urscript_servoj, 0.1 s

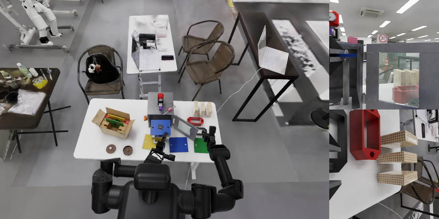R joints -15 -44 19 -87 -54 27 -13, 580 -382 67, 84 1 -55, 0 -100 -1, 44. L joints -38 24 -91 -112 -52 70 4, 467 -48 189, 95 -32 -1, -1 0 -100, 5. Camera -106 -48 1380, 56 2 -83, 6 -100 2
servoj([-0.2597, -0.7736, 0.3377, -1.5262, -0.9359, 0.4744, -0.2337]) # right
rq_move(150) # right
servoj([-0.6700, 0.4194, -1.5832, -1.9477, -0.9044, 1.2210, 0.0729]) # left
rq_move(243) # left

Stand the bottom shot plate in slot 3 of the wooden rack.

rq_move(147) # right
servoj([-0.6685, 0.4221, -1.5760, -1.9584, -0.9469, 1.2188, 0.0358]) # left
rq_move(255) # left
